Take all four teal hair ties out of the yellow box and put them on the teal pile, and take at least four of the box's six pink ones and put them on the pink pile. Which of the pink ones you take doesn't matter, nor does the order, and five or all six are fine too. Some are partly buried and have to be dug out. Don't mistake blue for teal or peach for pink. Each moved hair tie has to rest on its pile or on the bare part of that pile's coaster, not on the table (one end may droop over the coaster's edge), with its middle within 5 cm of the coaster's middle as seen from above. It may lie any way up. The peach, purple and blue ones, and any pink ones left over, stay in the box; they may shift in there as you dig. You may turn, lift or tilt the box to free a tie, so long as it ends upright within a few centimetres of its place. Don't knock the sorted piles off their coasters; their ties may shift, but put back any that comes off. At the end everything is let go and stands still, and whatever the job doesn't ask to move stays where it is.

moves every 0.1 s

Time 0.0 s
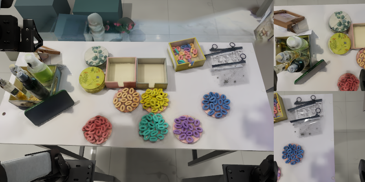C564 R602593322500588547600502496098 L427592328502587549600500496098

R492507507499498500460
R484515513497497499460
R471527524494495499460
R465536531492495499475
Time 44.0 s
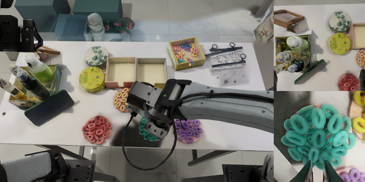C564 R513659292495600503551500586016 L427592328502587549600500496098

R501504499
R501503499
hold
hold
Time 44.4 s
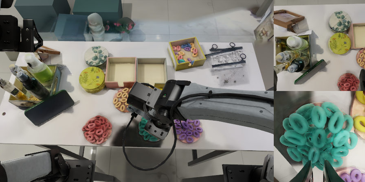C564 R513660292495600503551500586016 L427592328502587549600500496098

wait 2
R499488501502500504500
R499477501504500507500
R504466511506497509500
R507456523507494511500
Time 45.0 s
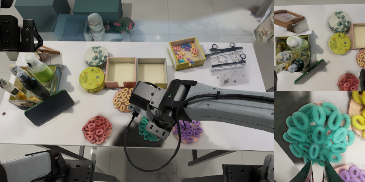C564 R513656292491599505550501587016 L427592328502587549600500496098

R517466540506489505525
R527480555504485499525
R528486563504480497512
R526490565504477496500
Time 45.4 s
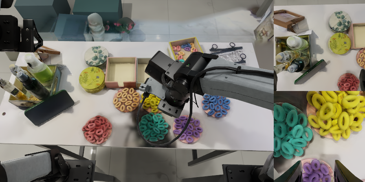C564 R523652308492600505543499590040 L427592328502587549600500496098

R527492564504475495500
R528492564504474495500
R530491566504474494500
R531491567505474493500
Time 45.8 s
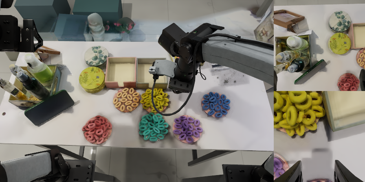C564 R532652328497600503525498597040 L427592328502587549600500496098

R532492567505474493500
R534492567505475492500
R535492567505475492500
R536492568505475491500
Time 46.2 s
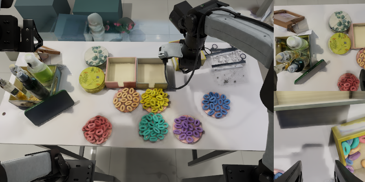C564 R541652348502600504504496600040 L427592328502587549600500496098

R536493564505476491500
R535493560505477491500
R530497549504481492500
R525501540504486494500
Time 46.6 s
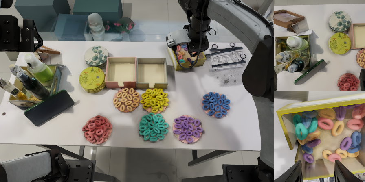C564 R549653364507600507488494599040 L427592328502587549600500496098

R521507530503491496500
R519511525502494497500
R515506518502496498500
R511499513502497498500
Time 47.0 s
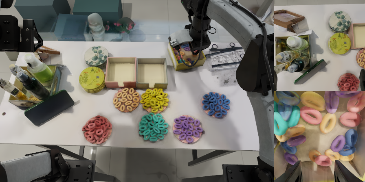C564 R553659370509599507482495598040 L427592328502587549600500496098

R508493509503497498500
R507491510504498498500
R508491508503498498500
R508492507502499498500
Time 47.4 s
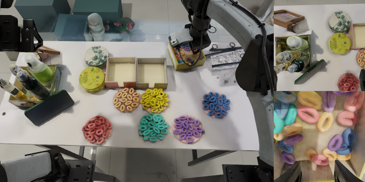C564 R553658372509599508480494598040 L427592328502587549600500496098

R507493507
R506497503
R504501501
R501502499
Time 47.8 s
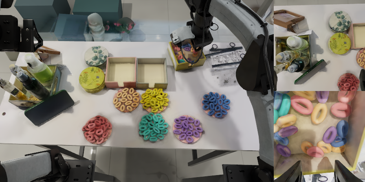C564 R555657373510599510479492598040 L427592328502587549600500496098

hold
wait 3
R502506499499500499500
R504512498498500497500
R505514497497500496500
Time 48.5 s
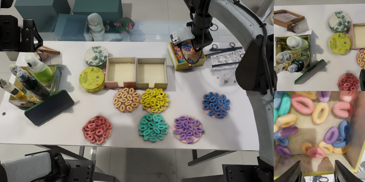C564 R555658373511599509479494598040 L427592328502587549600500496098

R505517497497500497500
R503516498497500498500
R502514497497500498500
R502515497497500498500
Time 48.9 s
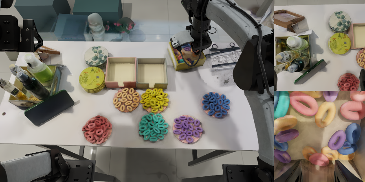C564 R556662372514599506479497598040 L427592328502587549600500496098

R501513499
R501511499498500499500
R500510499
R500508500
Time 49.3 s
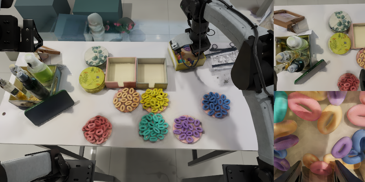C564 R556665372515599504479499598040 L427592328502587549600500496098

R500504500
R500504500500500500495
R500504500500500500495
R500504499499500500494
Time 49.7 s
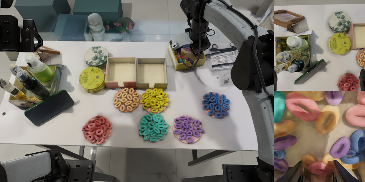C564 R556665372514599505479498598036 L427592328502587549600500496098

R501504498499500500494
R500504499499500500494
R500504497499500500494
R500504498499500500494
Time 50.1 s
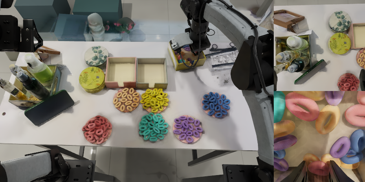C564 R556665373514599505479498598028 L427592328502587549600500496098

R501504497498500500494
R501504497498500500494
R500504498499500500494
R500504499499500500494
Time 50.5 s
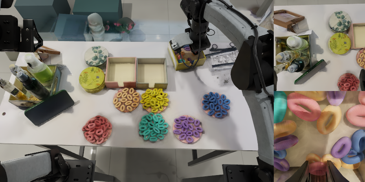C564 R556665372515599505479498598022 L427592328502587549600500496098

R500504497499500500494
R500504498499500500495
R501504497499500500495
R501504498499500500507
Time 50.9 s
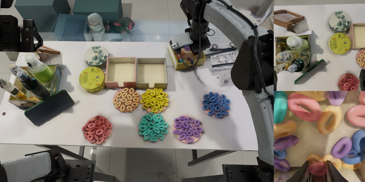C564 R556665372515599505479498598020 L427592328502587549600500496098

R500504497
R500504498
R501504498
R500504498
R500504498
R500504498
R500504498
R500495499501500500500
R499485501503500501500
R497474501505500502500
R496462501507500503500
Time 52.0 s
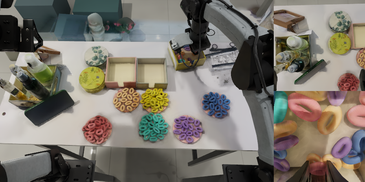C564 R556665372514599505479498598020 L427592328502587549600500496098

R493451500509503505500
R490441501512506507500
R489443500509516511500
R488452498505525515500
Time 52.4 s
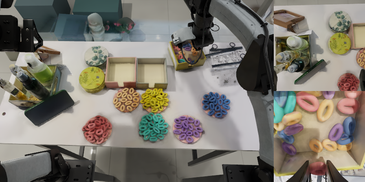C564 R556656371512599507486495599020 L427592328502587549600500496098

R487462500503532518500
R488467503503536520500
R490475502502533519500
R490479500501529517500
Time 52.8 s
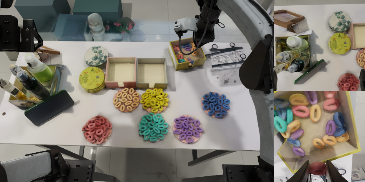C564 R555651371500600504517496598020 L427592328502587549600500496098

R490480499501520513500
R491479499502512509500
R492477500503507507500
R494478501504504505500
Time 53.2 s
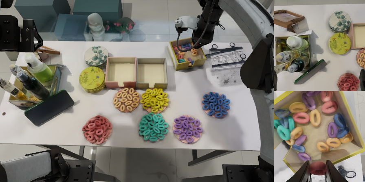C564 R554652370495600502529500596020 L427592328502587549600500496098

R494477502505503505500
R495478502505503504500
R496478502504502504500
R497482502504501503500
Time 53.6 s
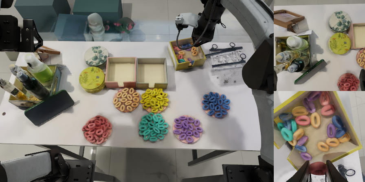C564 R553649370492600504531499595020 L427592328502587549600500496098

R498489502503500502500
R500494501
R500498501
hold
